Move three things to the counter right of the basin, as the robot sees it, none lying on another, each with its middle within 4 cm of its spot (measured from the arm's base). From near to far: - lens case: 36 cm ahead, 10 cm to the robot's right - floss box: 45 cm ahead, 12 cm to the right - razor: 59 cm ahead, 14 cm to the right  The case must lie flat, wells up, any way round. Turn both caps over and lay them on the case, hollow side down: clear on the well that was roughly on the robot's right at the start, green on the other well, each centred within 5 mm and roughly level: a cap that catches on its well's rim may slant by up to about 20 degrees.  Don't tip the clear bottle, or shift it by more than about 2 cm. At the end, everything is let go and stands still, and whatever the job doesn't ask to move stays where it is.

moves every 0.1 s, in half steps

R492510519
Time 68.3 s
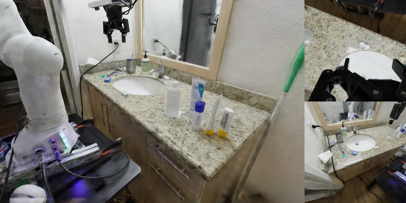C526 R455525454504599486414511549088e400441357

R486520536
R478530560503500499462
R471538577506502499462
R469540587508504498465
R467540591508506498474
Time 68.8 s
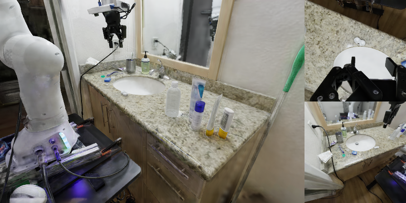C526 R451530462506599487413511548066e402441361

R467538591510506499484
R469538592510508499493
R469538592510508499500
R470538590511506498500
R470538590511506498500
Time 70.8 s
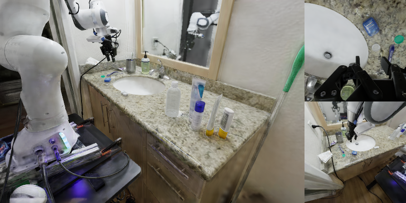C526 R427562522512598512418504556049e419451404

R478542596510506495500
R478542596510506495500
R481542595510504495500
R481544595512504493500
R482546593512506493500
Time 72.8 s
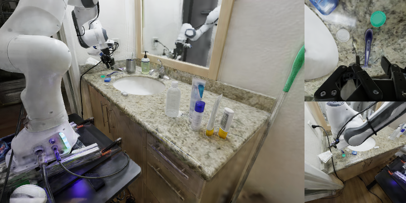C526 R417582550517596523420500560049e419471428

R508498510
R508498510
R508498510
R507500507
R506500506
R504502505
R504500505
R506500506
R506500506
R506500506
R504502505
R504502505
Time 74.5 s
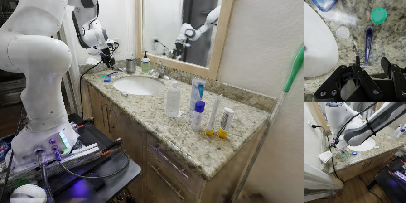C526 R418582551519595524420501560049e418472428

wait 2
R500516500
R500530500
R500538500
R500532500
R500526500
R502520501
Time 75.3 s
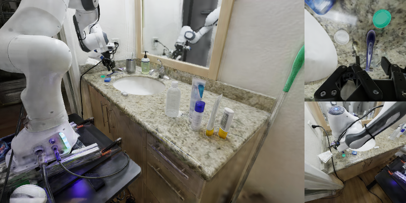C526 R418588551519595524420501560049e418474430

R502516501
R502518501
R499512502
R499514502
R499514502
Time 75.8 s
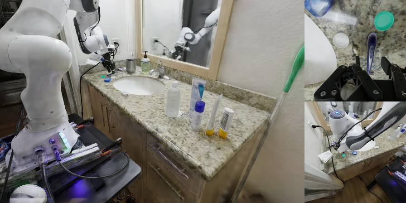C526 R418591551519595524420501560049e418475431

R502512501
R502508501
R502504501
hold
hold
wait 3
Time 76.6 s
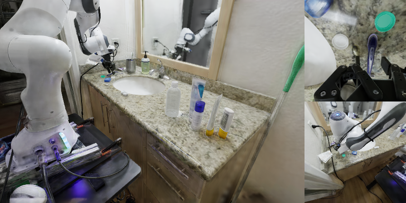C526 R418592551519595524420501560049e418476431

R500500500500498500460
R500500500500498500460
R500500500500498500460
R500500500500498500463
R500500500500498500472
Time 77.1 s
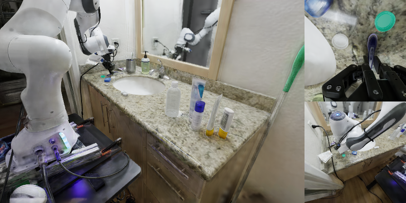C526 R418592551519595524420501560015e418476431

R500502500500500500481
R501502498499500502487
R501502498499500502488
R501502498499500502488
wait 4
R500490500
R498480499
R497460498
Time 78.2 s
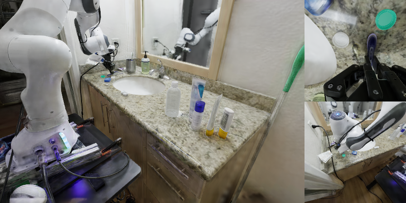C526 R418591552519595525420500560012e418476431

R495444497
R494448491
R494458487
R495472482
R493482481
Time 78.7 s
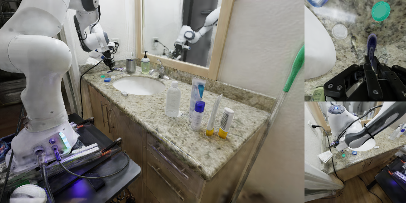C526 R419586554519594527420499560012e418474430

R493488481
R493488481
R495488482
R495488485
R495488485
R495488485
R497488486
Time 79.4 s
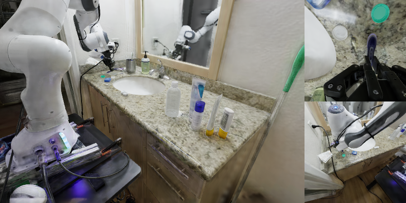C526 R418586553519595525420500560012e418474430

R498488484
R497490486
R499492487
R497494486
R497494486
R497494486
R497494486
R499494487
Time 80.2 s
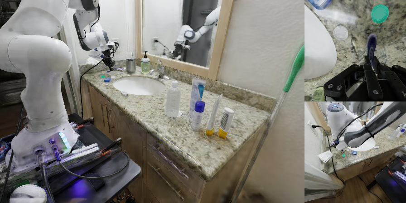C526 R418585553519595525420500560012e418474430

R499496487
R499496490
R498498492
R500500493
R499500494
R499500494
R499500494
R499500494
R499500494
R501498496
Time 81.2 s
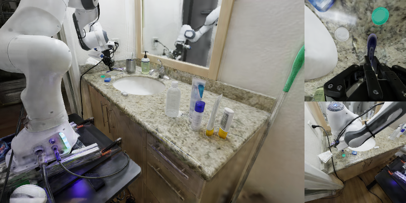C526 R418585552518595524420500560012e418473429

R501498496
hold
hold
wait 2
R507482493
R514466483500502500490
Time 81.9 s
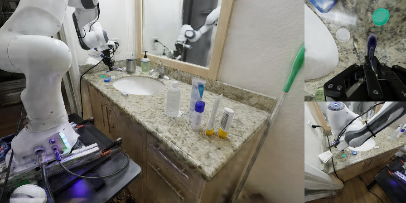C526 R418584551518595524420500560012e418472428

R532462461501506498490
R546466441501508498490
R557476425500508500490
R559486417502510501490
R559490417504508501490
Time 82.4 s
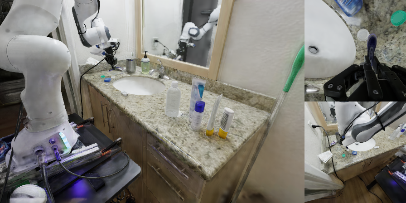C526 R427579541520596522423502564012e420464421

R558494419504508501490
R557494420504508501490
R558494423504508501490
R557492425504508501490
R557492425507508500490
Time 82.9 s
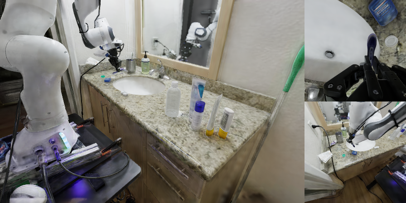C526 R439580525521596520427502568012e422457412

R557492427507508500490
R557492427507508500490
R557490427504508501490
R558490430504508501490
R557488432507506500490
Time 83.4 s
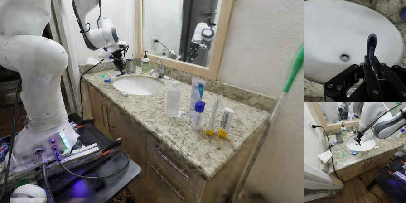C526 R450580510522596518431502572012e423452403

R558488433507506500490
R558488433507506500490
R558488433507506500490
R559488436507506500490
R559488439506506499490
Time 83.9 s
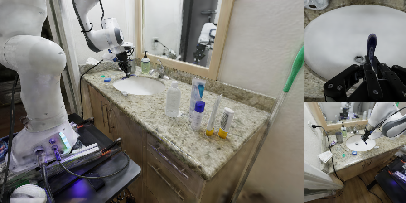C526 R461580496523596517435502576012e423448395

R563488441506506499490
R565486445507506500490
R570486448507506500490
R573486450508506498490
R576488454507506497490
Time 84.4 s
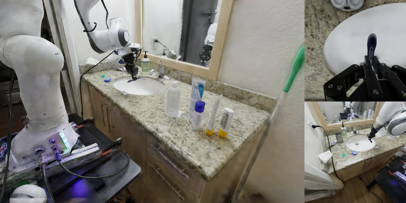C526 R474580482524596516439502579012e424446389

R576488457507506497490
R578488461506506499490
R582488466506506499490
R587488469507506497490
R591488471507506497490
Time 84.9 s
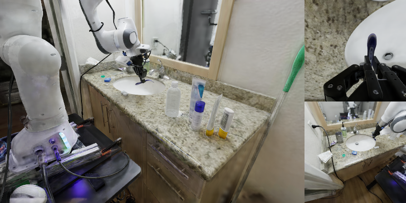C526 R488580471524596515444502583012e426445386

R591490474507506497490
R595492476507506497490
R597492480507506497490
R600494482505506496490
R604496487505506496490
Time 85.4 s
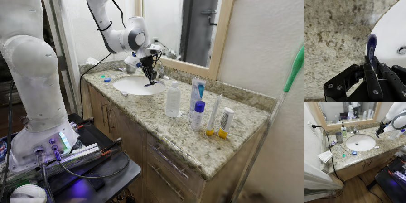C526 R503579461525596514448501586012e428445384

R609498490505506496490
R612502490505506496490
R614506491503506495490
R615512489503506495490
R616516490502506497490
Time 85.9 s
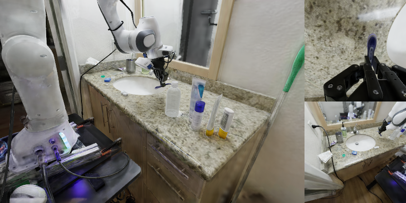C526 R518579454526596513453500588012e433447385

R611526491502504497490
R603532496502504497490
R587532502
R572538511
R557538518503500495490
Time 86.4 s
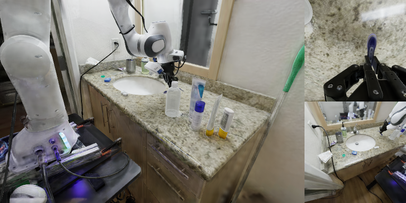C526 R529583448525596512456500590012e441450387

R548538522503500495490
R543532521503500495490
R541528522503500495490
R539524521503500495490
R536524521504500493490
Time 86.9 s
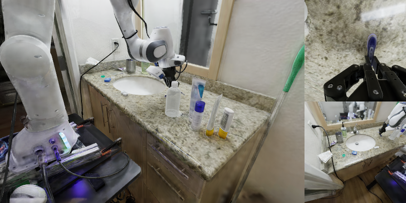C526 R531589448525596512456500590012e444453389

R535520520504500493490
R532520521502500494490
R532520521502498494490
R532514521502498494490
R531510522502498494490
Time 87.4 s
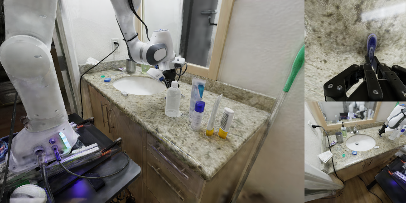C526 R531591448525596512457500590012e446454390

R531506522502498494538
R531504522502498494538
R531504522502498494536
R531506522502498494527
R526506519502498494518
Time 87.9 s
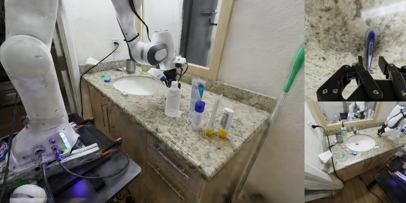C526 R533591450526596513456500590044e447455391

R518508512501498496510
R512506508
R510502507
R508500505
R508500505
R508500505
R508500505
R508500505
R507500504
R507502504
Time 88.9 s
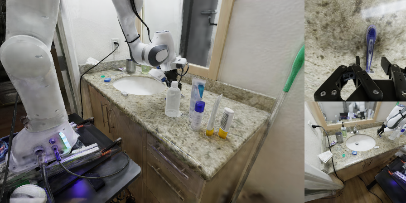C526 R534592451527595514456500590049e448456392

R507502504
R505502503
R505502503
R505500503
R505500503
R505500503
R506500502
R506500502
R503502502
R503502502
hold
hold
R504500501
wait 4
R500478500
R500454500
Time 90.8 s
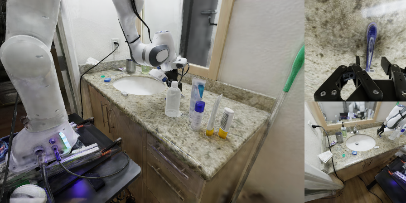C526 R535592451528595514455500590049e448456392

R483434508501504503534
R462420514498506506534
R433426523497510508531
R413436531498512511522
R399456534498514511513
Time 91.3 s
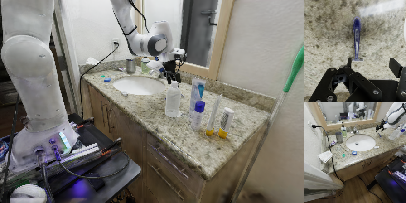C526 R532582457528595514457500590079e442452390

R393474528498514511505
R392484522496514509500
R394490519496514509500
R397490519496514509500
R399490520496516509500
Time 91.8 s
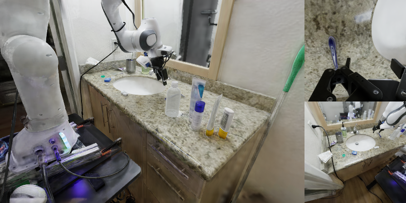C526 R514580467524596512462498593084e435449391

R399488520496516509500
R398488521495514508500
R396488523495514508500
R396488523496514509500
R398488524496514509500
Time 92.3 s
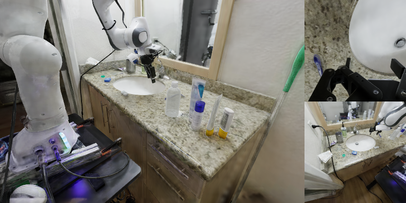C526 R498580475520598510468497595084e430448392

R399488522496514509500
R399488522495516508500
R399488522495516508500
R401488526495516508500
R405488528495514508500
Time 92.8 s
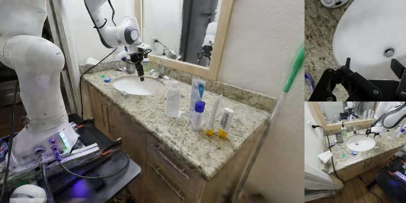C526 R481580483516598507474497596084e427448394

R406486530495514508500
R408486531495516508500
R407488532496516509500
R408490535496516509500
R407494537496516509500
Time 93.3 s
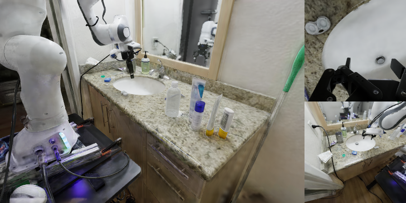C526 R466579491514599506479497598084e423448396

R405496538495516511500
R404498540495516511500
R403500542494516513500
R403500542494516513500
R403502542494518513500
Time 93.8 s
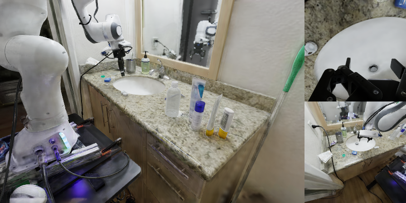C526 R450578499511599504484497599084e421449399

R403502542494518513500
R403502542494518513500
R403502542494516513500
R403502542494516513500
R404504540494516513500
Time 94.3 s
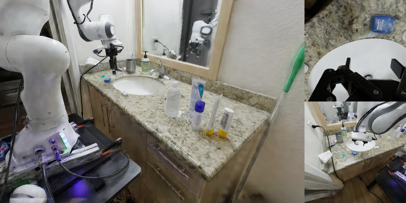C526 R436579507508600503490497599084e419451404

R411506537494516513500
R426506528495514511500
R438512522495512511500
R447516515493512510500
R453516510493512510500
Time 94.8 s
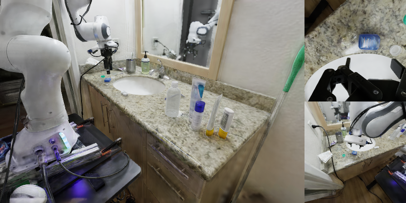C526 R425581514505600503494497600084e418454409

R456514509493512510500
R461510505493510510500
R468510501495510508500
R475512498495508508500
R477514495495508508500
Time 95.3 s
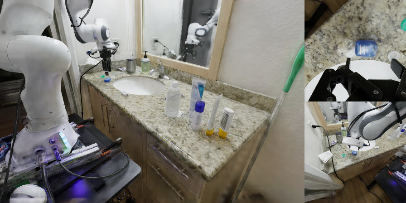C526 R422584516503600502496498600084e418456412

R480516494495508508500
R480514494495510508500
R481508497497508508500
R481504497497508508500
R482498498497508508500
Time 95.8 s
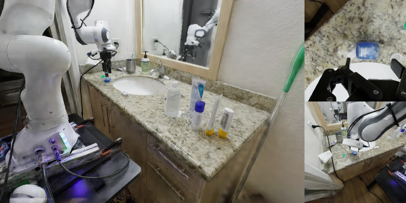C526 R421586515503600501497499600084e418458414

R482496498498508506500
R482496498498508506500
R482498495498508506500
R482498495498506506500
R482498495498506506500
R482498495498506506500
R482498495498506506500
R482498495498506506500
R483498496498506506500
R489498495498504503500
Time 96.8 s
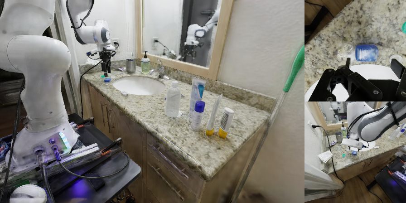C526 R420586516501600501499499600084e418458414

R493498496
R496498495
R499498494
R499498494
R499498494
R499498494
R499498494
R499498494
R499498494
R499498497
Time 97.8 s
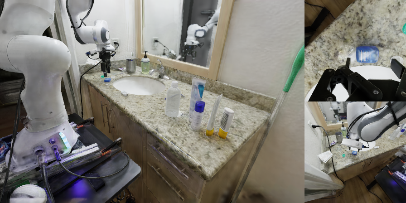C526 R419586515500600500500500600084e418458414

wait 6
R500512500
R500524500
R498532499
R500530500
R501530503
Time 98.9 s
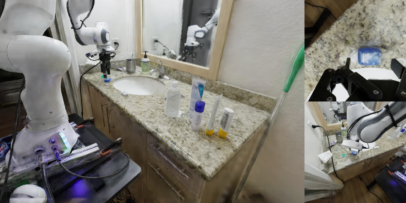C526 R419589514500600498500502600084e418459415

R501528506
R502528508
R502528508
R503528509
R503528509
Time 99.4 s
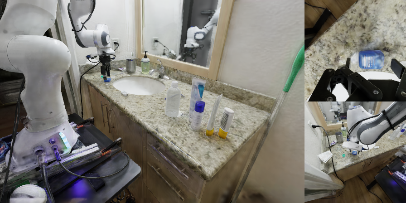C526 R418592514499600498501502600084e419460416

R503524509
R506518509
R506514509
R506510509
R506508509506498499500
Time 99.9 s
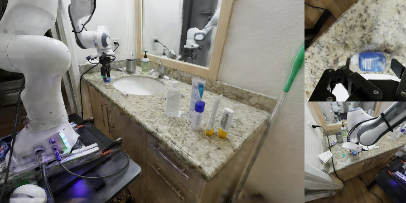C526 R418594514499600498501502600084e419461417

R506508509
R507510507
R507508504
R508508503
R508506503
R508506503
R508506503
R508506503
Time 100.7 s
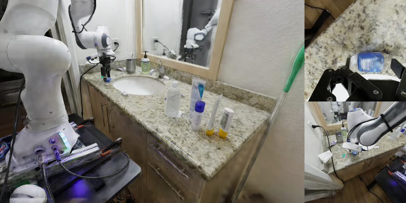C526 R418594515499600499501501600084e419461417

R508506503
R506506502
R506506499
R504504498
R504502498
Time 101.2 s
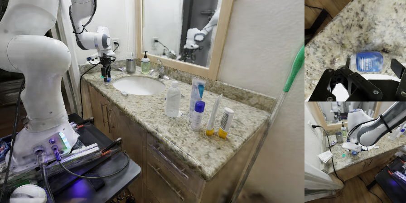C526 R418595515499600500501500600084e419461418

R504500498
R504500498
R502500497
R502500497
hold
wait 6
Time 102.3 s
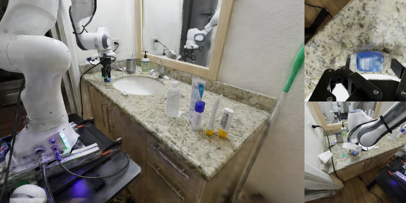C526 R419595515499600500500500600084e419461418

R501498498500500500460
R501498498500500500460
R501498498500500500460
R498498499500500500460
R498498499500500500460
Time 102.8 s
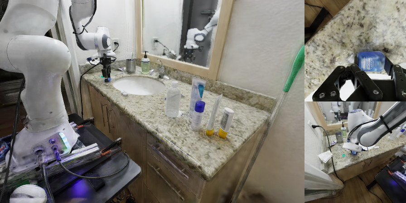C526 R419595515499600500500500600055e419461418

R498498499500500500460
R498498499500500500460
R498498499500500500460
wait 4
R498486499
R498476499
R499458497
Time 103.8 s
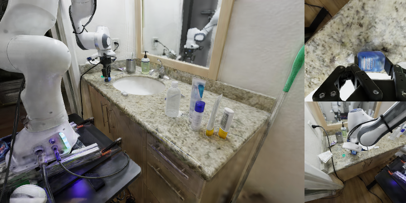C526 R419594516500600501500499600055e419461417

R498444496
R498452492
R495468490
R493484488
R492496487
